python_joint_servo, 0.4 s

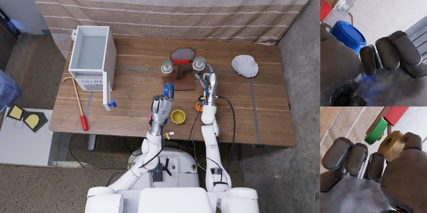R joints -50 1 -2 -78 -18 19 -13, 689 -163 217, 70 71 2, -71 70 4, 53, tips -54 -134 234, -56 -199 235, -22 -142 136, 2 -144 130, 17 -149 127. L joints 65 20 41 -119 115 37 10, 513 15 281, 91 8 -41, 40 10 91, 64, tips -79 134 216, -81 212 217, -40 149 120, -16 154 117, 1 158 112. Camera 50 49 1221, 38 0 -93, 2 -100 1
right.servo_j([-0.865, 0.010, -0.032, -1.365, -0.318, 0.328, -0.227])
right.gripper.move(0.053)
right.move_thumb(-0.054, -0.134, 0.234)
right.move_index(-0.056, -0.199, 0.235)
right.move_middle(-0.022, -0.142, 0.136)
right.move_ring(0.002, -0.144, 0.130)
right.move_little(0.017, -0.149, 0.127)
left.servo_j([1.129, 0.347, 0.718, -2.070, 1.998, 0.645, 0.167])
left.gripper.move(0.064)
left.move_thumb(-0.079, 0.134, 0.216)
left.move_index(-0.081, 0.212, 0.217)
left.move_middle(-0.040, 0.149, 0.120)
left.move_ring(-0.016, 0.154, 0.117)
left.move_little(0.001, 0.158, 0.112)

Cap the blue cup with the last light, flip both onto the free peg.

right.gripper.move(0.036)
right.move_index(-0.055, -0.198, 0.235)
left.servo_j([1.146, 0.312, 0.733, -2.015, 1.597, 0.682, 0.499])
left.gripper.move(0.047)
left.move_thumb(-0.079, 0.133, 0.216)
left.move_index(-0.082, 0.212, 0.216)
